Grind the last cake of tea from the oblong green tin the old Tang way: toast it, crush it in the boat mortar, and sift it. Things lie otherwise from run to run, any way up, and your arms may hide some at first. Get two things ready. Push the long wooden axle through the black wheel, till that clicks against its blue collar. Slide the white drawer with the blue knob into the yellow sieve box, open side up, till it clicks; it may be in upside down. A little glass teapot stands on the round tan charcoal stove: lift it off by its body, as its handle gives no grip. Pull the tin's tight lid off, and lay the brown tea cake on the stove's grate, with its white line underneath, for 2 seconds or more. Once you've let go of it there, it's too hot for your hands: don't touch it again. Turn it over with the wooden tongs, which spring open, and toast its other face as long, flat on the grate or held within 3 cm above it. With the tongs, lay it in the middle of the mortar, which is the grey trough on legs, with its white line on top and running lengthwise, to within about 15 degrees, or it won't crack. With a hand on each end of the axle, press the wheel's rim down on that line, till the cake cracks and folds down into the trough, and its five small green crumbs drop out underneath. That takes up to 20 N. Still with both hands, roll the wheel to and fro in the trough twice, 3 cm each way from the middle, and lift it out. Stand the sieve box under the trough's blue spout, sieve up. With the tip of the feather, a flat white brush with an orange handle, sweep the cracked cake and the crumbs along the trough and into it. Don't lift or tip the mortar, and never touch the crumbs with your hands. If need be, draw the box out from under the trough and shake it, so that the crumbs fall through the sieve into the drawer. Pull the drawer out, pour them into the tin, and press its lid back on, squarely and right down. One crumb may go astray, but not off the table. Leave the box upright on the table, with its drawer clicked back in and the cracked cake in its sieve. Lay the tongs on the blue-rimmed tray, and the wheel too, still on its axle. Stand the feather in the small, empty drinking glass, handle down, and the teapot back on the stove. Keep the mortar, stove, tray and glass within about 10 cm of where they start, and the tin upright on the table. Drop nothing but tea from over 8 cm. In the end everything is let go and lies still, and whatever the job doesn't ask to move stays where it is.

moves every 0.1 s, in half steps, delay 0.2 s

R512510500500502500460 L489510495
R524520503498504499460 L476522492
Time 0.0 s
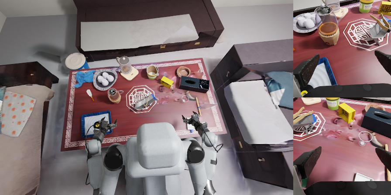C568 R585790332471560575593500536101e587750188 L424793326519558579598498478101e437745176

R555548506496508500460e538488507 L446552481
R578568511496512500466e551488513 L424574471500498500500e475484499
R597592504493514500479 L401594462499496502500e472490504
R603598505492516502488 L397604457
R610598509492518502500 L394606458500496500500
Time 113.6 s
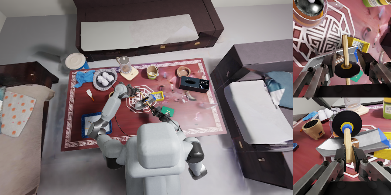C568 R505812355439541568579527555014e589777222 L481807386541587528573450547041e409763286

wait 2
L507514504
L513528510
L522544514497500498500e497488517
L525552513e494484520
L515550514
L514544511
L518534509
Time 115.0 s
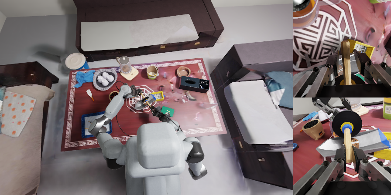C568 R505812355439541568579527555014e589777222 L489821391542586527572450547022e411761291

L500500500500500500487
L500500500500500500487
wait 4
R501510498 L501510498
R501520498 L499520497
R500528496 L500528496
R500530496e519496507 L499530494501500503490
R500526496e522496509 L499526494
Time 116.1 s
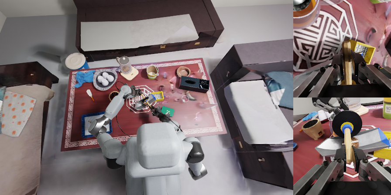C568 R506814355439540568579527555014e589777222 L489823390542586527572449548014e411761290

R498524496 L498522496e490492501
R497520498 L497520498e488488504
R496518500 L496518500
R495522497 L493522496
R494526494e514500511 L493528493
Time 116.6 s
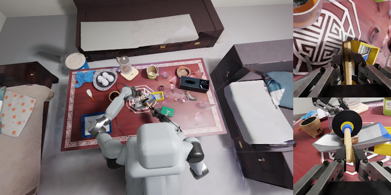C568 R506818355439540569579527555014e592777223 L489827390542586528572449547014e410761290

R494522494e515498510 L494522491
R498514496 L496514495
R499508497 L498508496
R499508497 L498508496
R499508497 L498508496
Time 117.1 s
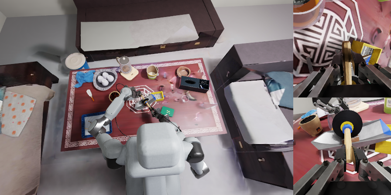C568 R505821355439540569579527555014e593777224 L488829390542586528572450547014e410761290

R499508497 L498508496
R499508497 L498508496
R499506497 L498506496
R499506497 L498506496
R499506497 L498506496
R483506489 L482506487
R468506480 L469506478
R462502474 L460502473
R465498473 L465500473
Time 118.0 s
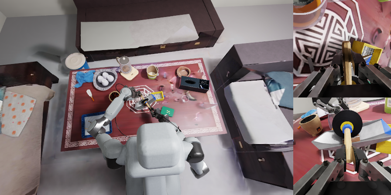C568 R503821354439540568579527555014e593777224 L486829389542586528572450547014e409761289

R491500492 L492500490
R516502508e525496513 L516502508e504494517
R539502524e534496521 L539502524e521496534
R546504531 L546504529
R550504533 L549502531
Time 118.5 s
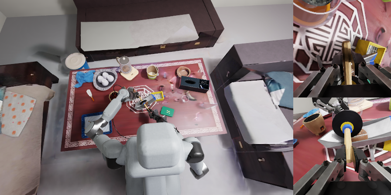C568 R501821352439540568579528554014e593777224 L484830387542587528572450547014e406760287

R551502532 L547502530
R542500526 L541500525
R536498522 L532498520
R508500505 L505500503
R486502492 L485500490
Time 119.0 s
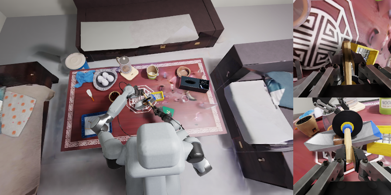C568 R511821359439541568579528555014e598776228 L495830394542587528572450547014e413760294

R464502478 L464500478
R455504470 L455504467
R451502465 L450504464
R451502465 L451502462
R458500469 L458500469
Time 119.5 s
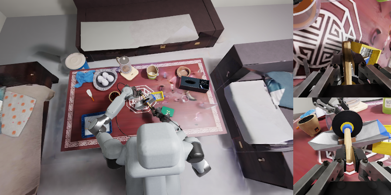C568 R506821355439540568579527555014e596777227 L489830391542586528572450547014e410760291

R466498474 L466498474
R494500494 L495500492e487488501
R518502509 L518502509e506492518
R539502524 L539502524
R547504530 L546502529
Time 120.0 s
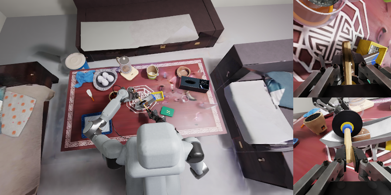C568 R499821351439541568579528555014e593777224 L482830386541587528573450548014e404758287

R550502533 L549502531
R550502533 L549502531
R542500526 L541500525
R534498521 L532498520
R507500504 L503500502
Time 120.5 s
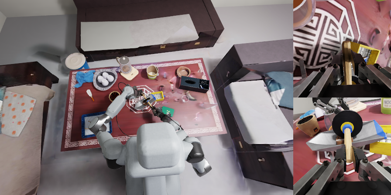C568 R510821358439540568579528555014e597776227 L493830393542586528572450547014e411759294

R483502489 L481500488
R468490480 L468488480
R467480477 L466480474
R476456485 L477456483
R487438494 L488438493
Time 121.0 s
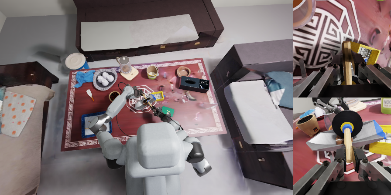C568 R508821357439541568579528555014e597776227 L491829392541587528573451548014e411758294

R497444501 L497442501
R499458502 L501454503
R501478503 L502476501
R501486503 L502486504
R502492504 L502490504
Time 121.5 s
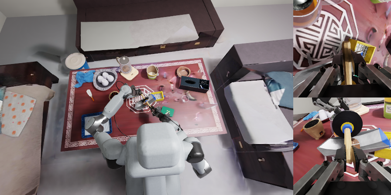C568 R505812354439541568579528555014e597776225 L488820390541587527573451548014e406756293

R502492504 L502490504
R502492504 L502492504
R502492504 L502492504
R502492504 L502492504
R501494503 L502492504
R501494503 L501492503
R501496503 L501494503
L502496501
hold
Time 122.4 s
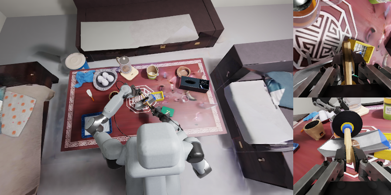C568 R505811355439541568579527555014e597776225 L488819390541587527573450548014e406756293

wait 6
L500498500500502500527
L500498500500502500527
L498500499500500500523
L498502499500500500507
L492488495
L485476490
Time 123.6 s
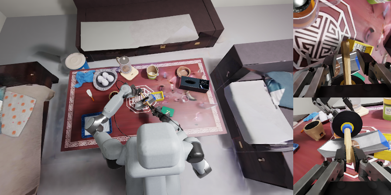C568 R505810355439541568579527555014e597776225 L489818390541587528573450547039e406755293

L472452480504496498500
L463436472508494495500
L458452450526484488500
L458474436544474483500
L459500406548472483500
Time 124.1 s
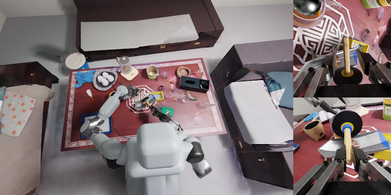C568 R505810355439541568579527555014e597776225 L482808387543583535569445547040e398752285

L464498402550472484500
L463500397551474490500
L462504394553476495500e483466362
L461508393551476501500e505488378
L452514395551474506500
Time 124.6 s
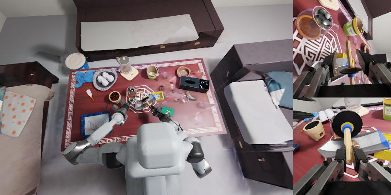C568 R505810355439541568579527555014e597776225 L469800373535548581550418527040e383745246

L441514409549478516500
L429524421545480526500e550530404
L415520440542488538500e564528387
L397524450534492547500
R473482486487496509490 L384520458525500558500
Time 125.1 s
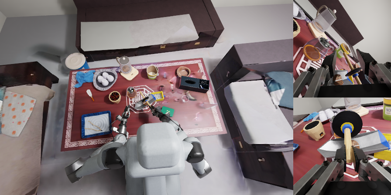C568 R505810355439541568579527555014e596776225 L456795353517504599560420493040e389746221

R447462472472492515490 L391514460518506561500e519470436
R411454458462488523490 L394510462510514563500e490444459
R389464452455486526490e456532543 L398512463501518562500
R373482442451484529490e510522589 L406508465491526560500
R372490441453482527490 L415506466483530558500e446382507
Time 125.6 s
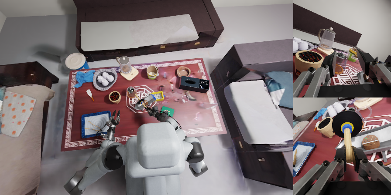C568 R493806348430547553571549550014e591779229 L432796344525494597589461475040e394740205

R373504435452480524490 L429504470481530549500e472402492
R373504435452482524490e482518590 L432502474482522543500
R375506436452484524490 L452502482488516530500
R374508438452484524490 L472502485491510518500e515492472
R377520437458486521490e442516548 L487506490495504508500e527524460
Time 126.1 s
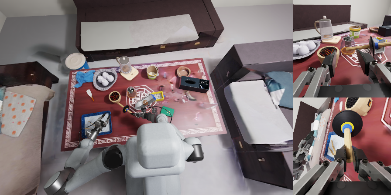C568 R462802333413544521548583528014e589784250 L415796338544520588590497456040e383717206

R383532441466488517490e445512543 L488498500
R387550439475490510490
R388562442484494507490 Le519524481
R391576441492498502490e443504523 Le524530477
R394584439e448502531 L496498502
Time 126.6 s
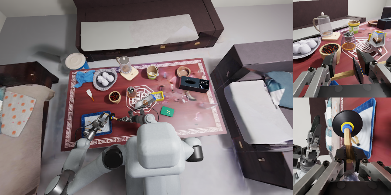C568 R432808320405532501532595505014e573788259 L413797336545525586588501453040e386717202

R418580446
R437570458
R469558481 Le517520485
R491546492e504496543 Le521524482
R503538499e517494553 L496498502
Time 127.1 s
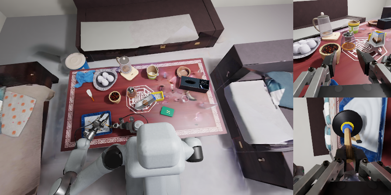C568 R411824309405531500531595503014e561789264 L413797336545525585588501453040e389721199

R504534498
R501520494
R499510497
hold
hold
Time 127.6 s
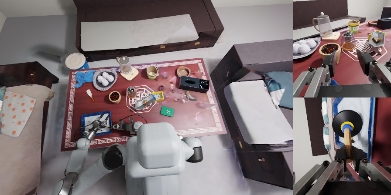C568 R410832309405532500532595502014e562788270 L413797336545525586588501453040e391724197

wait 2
R501500498500498500527 L491508506497496501500
R501500498500498500527 L482516514496490500500
R503500499500500500524 L459534536491476499500
R504502498500500500508e514494530 L442550551487464499500
R518494497e533492535 L430560563485456498500e509552515
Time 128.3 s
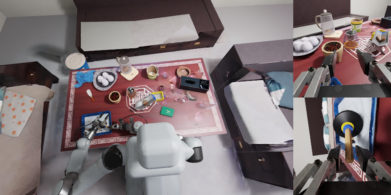C568 R410831309405532499532595503035e562788271 L410799339540528587591500459040e391725198

R534488498 L427564568483452497500e512564522
R564472503502504501500 L424564573482452498500
R587462505504510505500 L425562576484452499500
R615468513513524510500 L425564576485452498500
R625468519518532516500 L425566576485452498500
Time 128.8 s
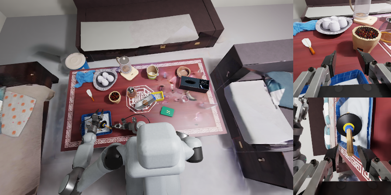C568 R419827310405531502531595503040e573786272 L388817354502542591600496500040e393739205

R635478514518534516500 L425564576484452499500
R635478518519536514500 L425560576485452498500e547604598
R633480517521536511500e576466404 L440550566488460497500e546588592
R633480517522534507500e564464405 L446542556491466499500
R635484521522532502500 L462528538493478500500
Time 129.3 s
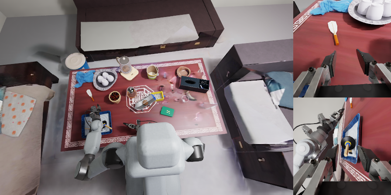C568 R451819316407515534520597514040e598781256 L367834369466556576591498542040e400761222

R636484524526532500500 L478520524496488500500
R634484523526530495500 L489508510498494499500
R634486520526526493500e543454439 L497504501
R634482523526524488500e540452443
R638484525527524484500
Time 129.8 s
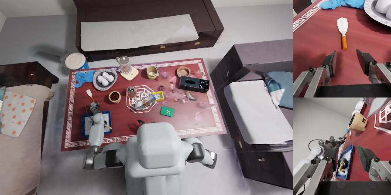C568 R484813322420501560525592531040e613771239 L360839376456559568584500554040e406770235

R636482524527520479500
R633482524526518476500e533448455
R633482524526516474500e528446447
R640484526522516472500
R640482526523512467500
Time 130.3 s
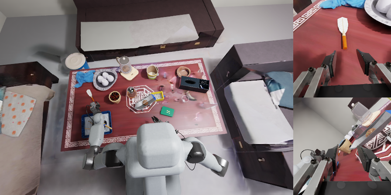C568 R517808328432496573546576547040e623758229 L360840376456559568584500554040e406770235

R635480525522508464500e529436464
R633482524517504461500e520436456
R642482525517506458500
R641478527514502455500
R635480525511498455500e528426485
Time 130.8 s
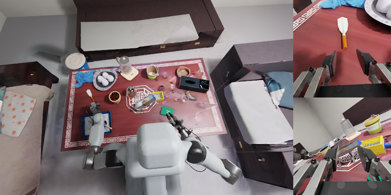C568 R550803335437500578568548555040e631743222 L360840375456559568584500554040e406770235

R631480525507496455500e512436472
R640482526505498454500
R618484522503496457500
R600488518502496463500e498472480
R567496509500498477500e484502469
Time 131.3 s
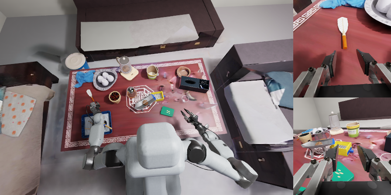C568 R579798340438516577579517559040e639726221 L360840375456559568584500554040e406770235

R550492510501502487500
R521498504500500493500
R509502501e498504496
R503504499e496506495
R504502500
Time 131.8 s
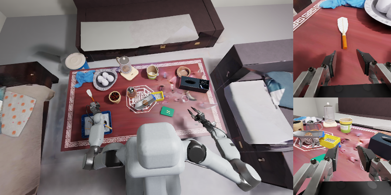C568 R594796343441526576579501561040e638722217 L360840375456559568584500554040e406770235

hold
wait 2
L493512512
L486522522
L480532532
L478536538
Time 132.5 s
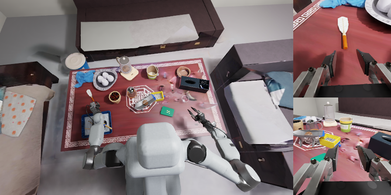C568 R594796343441526576579501561040e638722217 L359841376456559568584500554040e406770237

L478536536
L480530532
L484526525
L486520522
L494512513
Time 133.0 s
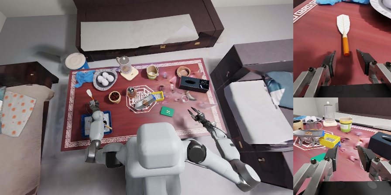C568 R594796343441526576579501561040e638722217 L354849384456559568584500554040e407772247

L499504506
L502500504
L502500504
L502500504
L502500504
L502500504
L502500504
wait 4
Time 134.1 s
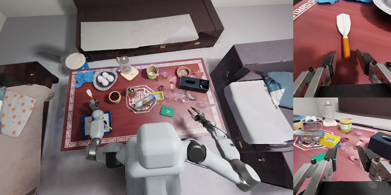C568 R594796343441527576579501561040e638722217 L353851386456559568584500555040e408772250

hold
R489498510 L500500500499498502461
R481496519 L500500500499498502461
R455486542 L502500501500500500472
R436482561e506530532 L500500500500500500490
R411472574503494499500e510536549 L498500499500500500490
R404468579504492498500 L498500499500500500490
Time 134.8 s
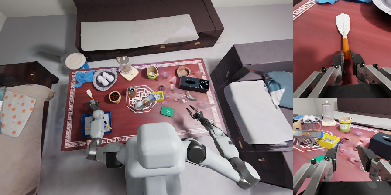C568 R590796349442528576580501560040e639724221 L353851387456559567584500555012e408773251

R393462573507482493500
R387466559507474488500
R383466547510464480500 L498484499
R380464538512456477500e508520597 L498470499
R378460532512450472500e496538597 L508438498501506510490
